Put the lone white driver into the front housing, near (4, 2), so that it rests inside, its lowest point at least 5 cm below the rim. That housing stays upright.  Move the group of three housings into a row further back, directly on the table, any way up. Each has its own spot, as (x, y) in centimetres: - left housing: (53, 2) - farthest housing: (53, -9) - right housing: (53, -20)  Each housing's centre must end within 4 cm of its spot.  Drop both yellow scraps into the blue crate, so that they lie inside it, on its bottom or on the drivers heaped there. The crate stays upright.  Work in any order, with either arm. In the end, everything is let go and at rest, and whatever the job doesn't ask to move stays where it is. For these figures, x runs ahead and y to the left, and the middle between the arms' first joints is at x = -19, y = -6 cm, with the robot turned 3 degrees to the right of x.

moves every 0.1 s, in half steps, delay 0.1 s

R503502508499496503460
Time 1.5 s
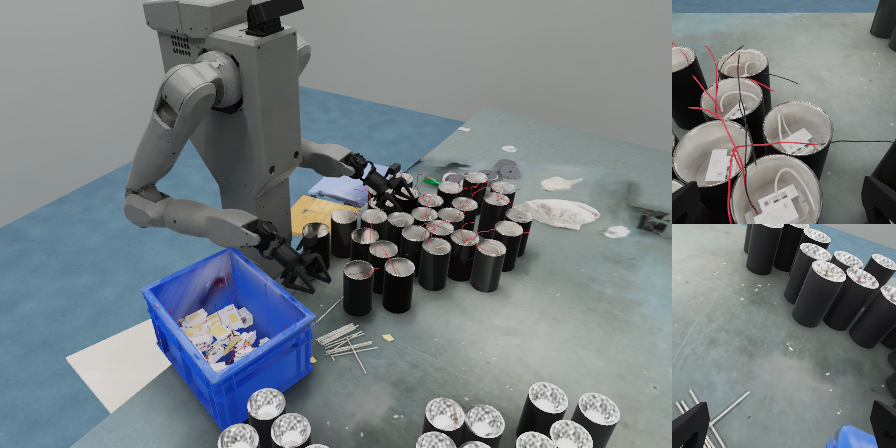C534 R488738520576538448455472415089e351725600 L557740626577537448444500417090e421725709

R505504511500492507460
R509508525500482514460
R510510529498474518480
R513508534497470521500
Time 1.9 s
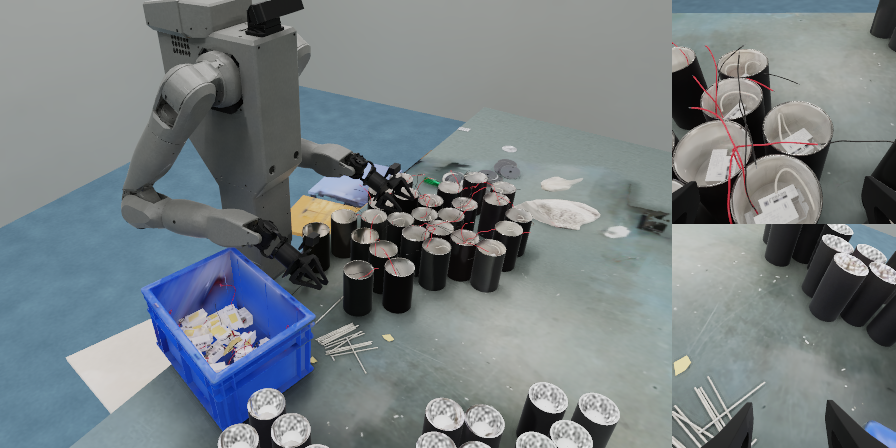C534 R490742527579545458468471410035e349724595 L557740626577537448444500417090e421725709

R514508536496468522500
R517506537496468522500
R518506534496468522500
R518508534496468522500
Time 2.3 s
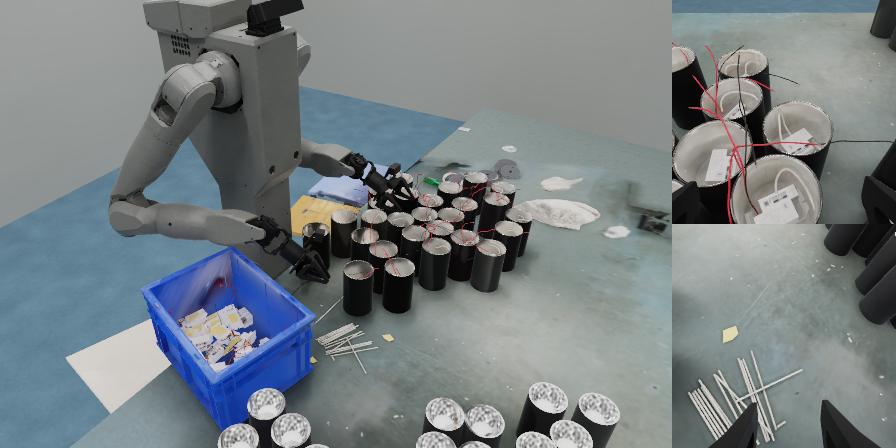C534 R493746537578558476494469405035e346721580 L557740626577537448444500417090e421725709

R519506533496468522500
R518506531496468522500
R519506528496468519500
R519508526494470521500e536490414
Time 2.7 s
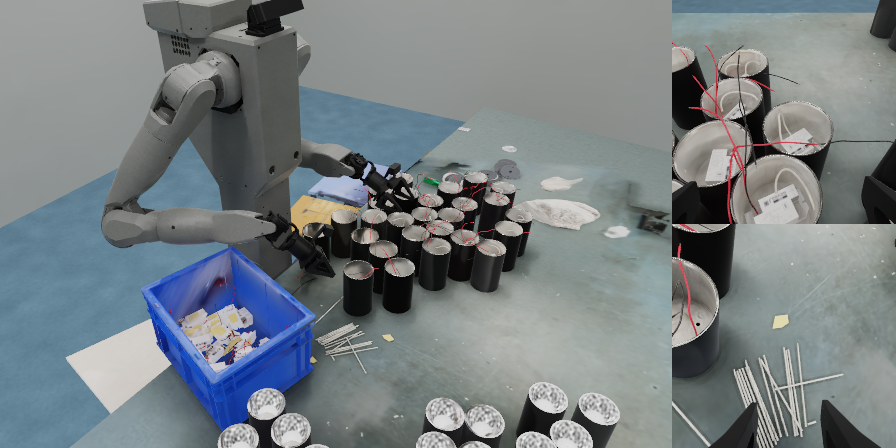C534 R496749548572569496522471407035e350719563 L557740626577537448444500417090e421725709

R519510526496470522500e544490418
R522506529497470521500
R524504525496470519500
R522506519494470521500
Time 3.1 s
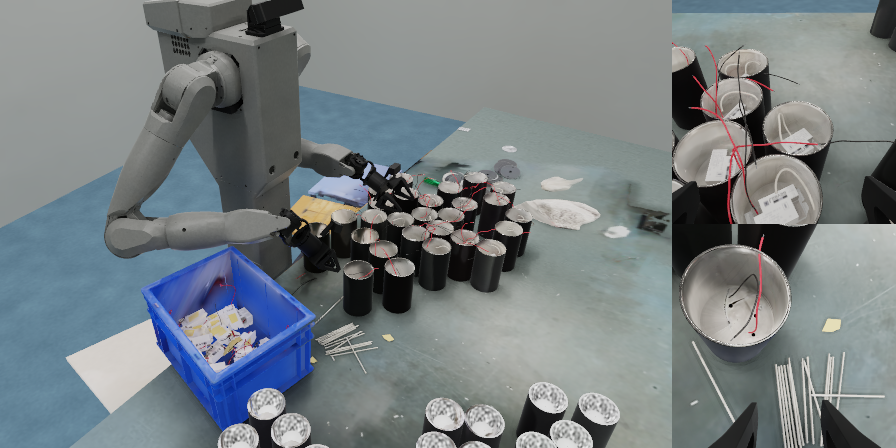C534 R498753559559580512547478414035e358717548 L557740626577537448444500417090e421725709

R524506522494470521500
R525506524494468521500
R528506527496466522500
R528508527496466522500e589496453
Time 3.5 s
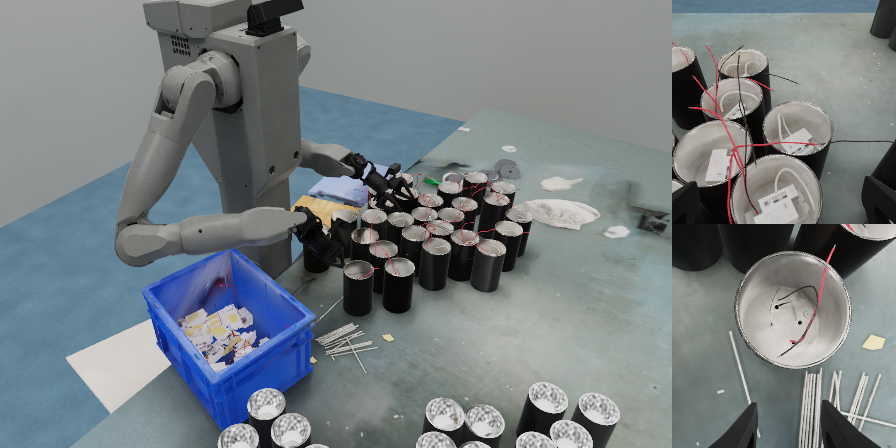C534 R500756567544587523566486426035e370716537 L557740626577537448444500417090e421725709

R527506526494468521500e587500464
R528500517497476514500e571502477
R529494514498484508500
R523496506497488507500
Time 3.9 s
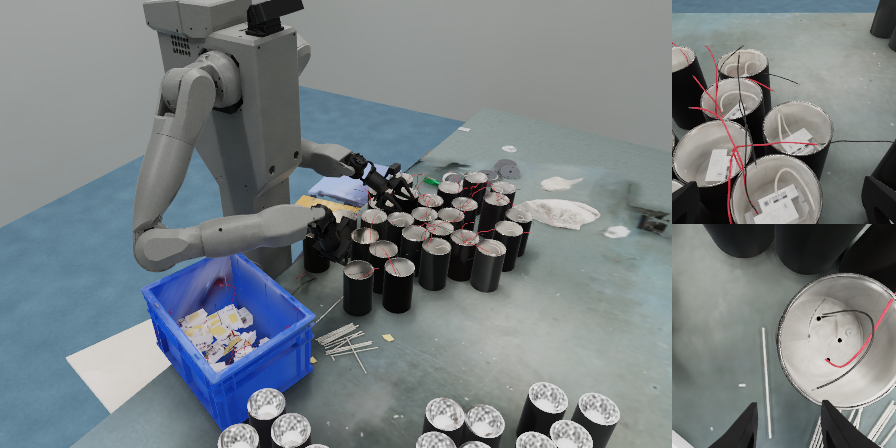C534 R502758573528592528579495439035e382715531 L557740626577537448444500417090e421725709

R516500509497488507500
R518496502498490504500e529508504
R517496503499492503500e524510511
R512498504
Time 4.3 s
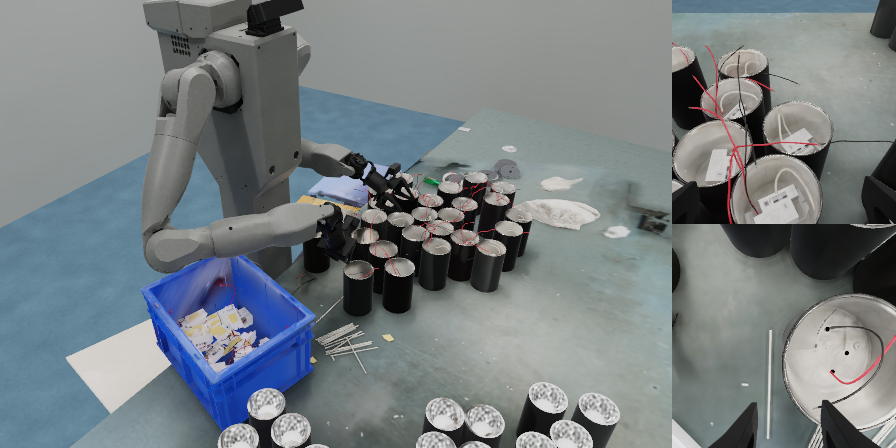C534 R504759575521593529584499445035e388715530 L557740626577537448444500417090e421725709

R507500507498494501500
R508500504498492504500
R513498501498494504500e519510511
R516494494e512510514
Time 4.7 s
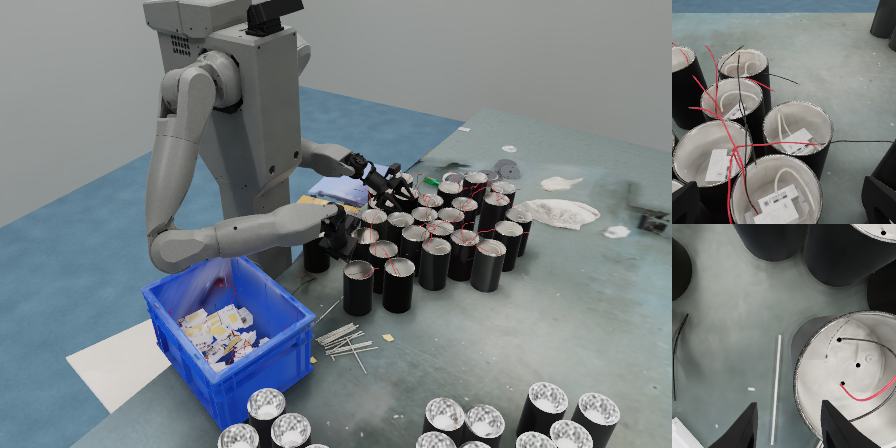C534 R504760577515594530586502450035e391717531 L557740626577537448444500417090e421725709

R512494497
hold
hold
R501498494
